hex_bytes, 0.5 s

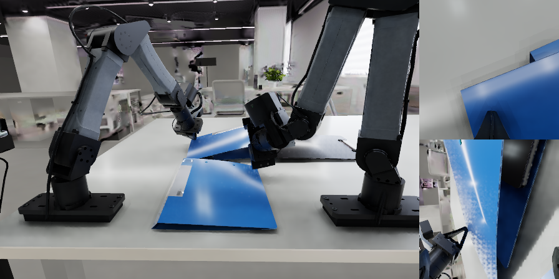R 125 209 666, -13 37 92, 17 92 -35, 97. L -68 250 904, 23 75 62, 94 0 -35, 0. Camera 284, -1 28 96, 100 2 0

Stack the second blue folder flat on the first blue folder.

83572CA6980E7A87FE00A8028017FD805802802FFF
